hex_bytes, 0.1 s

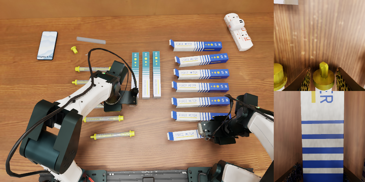R 278 784 98, -33 94 -4, -11 0 99, 43. L -102 784 219, 0 100 0, 6 0 -100, 30. Camera 801, -1 94 34, 100 1 0

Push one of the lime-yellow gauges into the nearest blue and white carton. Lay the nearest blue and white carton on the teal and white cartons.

7FF8057FC8098028049D3800800800800800800B51
